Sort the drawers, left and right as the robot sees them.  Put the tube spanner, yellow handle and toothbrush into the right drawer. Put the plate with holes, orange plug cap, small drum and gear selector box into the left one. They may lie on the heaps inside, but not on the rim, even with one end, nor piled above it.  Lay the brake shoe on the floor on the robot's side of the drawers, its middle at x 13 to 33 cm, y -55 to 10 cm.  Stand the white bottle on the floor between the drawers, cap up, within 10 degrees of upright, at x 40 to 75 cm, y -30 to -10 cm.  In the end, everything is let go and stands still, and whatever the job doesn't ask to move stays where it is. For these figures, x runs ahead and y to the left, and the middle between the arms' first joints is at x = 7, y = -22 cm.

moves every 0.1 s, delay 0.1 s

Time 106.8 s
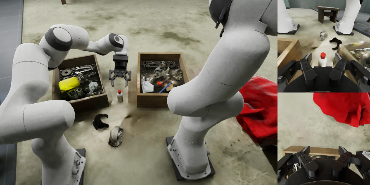C546 R618626446500600500505500400085e567534341 L471673431499547412401489495070e407595403

R478507494500495500500 L486469488506480512500
R464511490500492500500 L482472486506479513500
R454515485500490500500 L477475483506480513500
R449515481501488499500 L475479482506482512500
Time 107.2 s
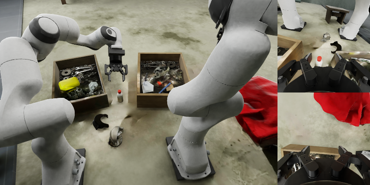C546 R612629446499600498510498400085e566534340 L467664431509553415404481478070e399583398

R448513478502488499500 L475484479505483511500
R448511475503488499500 L475488478505483511500
R449509475504489499500 L475491478505483510500
R449510475504489499500 L474493477504483510500
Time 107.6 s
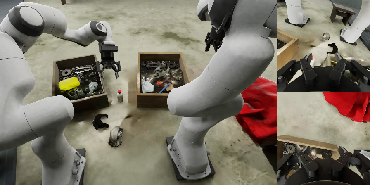C546 R598634443499600497521497402085e565534336 L458659429515559421410475464070e392570389

R449510475504489499500 L473495477504484510500
R450511475503489499500 L474496477504484510500e498457458
R451512475503489499500 L474496478504484509500e503457457
R452513476503489499500 L474496478505484510500
